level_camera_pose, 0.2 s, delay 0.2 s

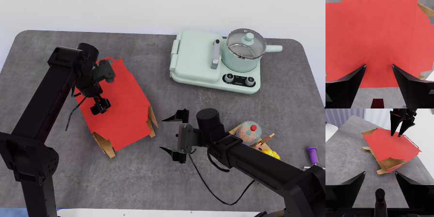R 29 748 308, -82 50 28, 8 -38 92, 86. L -191 712 408, 16 99 7, 48 -2 -88, 70. Camera 850, 3 88 48, 100 -3 0
R507687327418550528508462592086 L452678352516599507548498412070

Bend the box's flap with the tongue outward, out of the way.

R506683320425542551542471586086 L450680352513599508549500413070
